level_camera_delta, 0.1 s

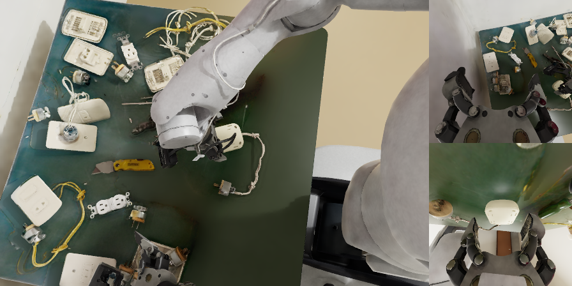R 8 909 247, 33 94 8, -25 1 97, 98. L -163 679 -46, -74 60 30, 38 2 92, 121. Camera 944, 0 97 25, 100 0 0

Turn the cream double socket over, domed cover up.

R500510503501499500499
